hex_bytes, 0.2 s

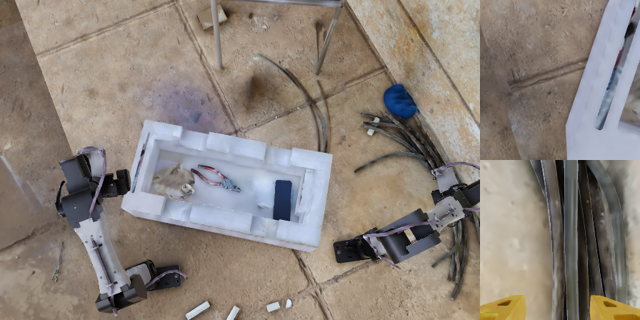R 666 1429 285, 29 89 36, 90 -38 20, 34. L -382 1200 281, -6 89 45, 99 0 13, 94. Camera 1511, -1 96 27, 100 1 0

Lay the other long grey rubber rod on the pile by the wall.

7F97D27048077FD8029FC800800800800800800000
